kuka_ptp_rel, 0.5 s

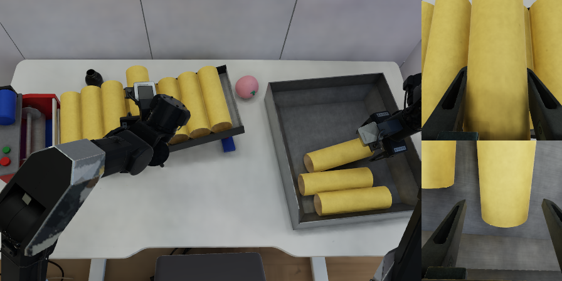R joints -19 140 -105 60 17 -126, 394 -416 67, 6 30 -95, 95 27 15, 75. L joints -37 122 -73 2 42 -28, 433 142 161, 78 25 -57, 20 -97 -16, 54. Camera -7 3 863, 47 -2 -88, -2 -100 1

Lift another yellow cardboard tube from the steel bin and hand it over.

R: PTP_REL {A1 0.17, A2 2.17, A3 4.09, A4 -6.21, A5 0.32, A6 0.19}
R: GRIP(41.3)
L: PTP_REL {A1 0.05, A2 0.74, A3 1.59, A4 -2.15, A5 0.09, A6 0.18}
L: GRIP(69.0)
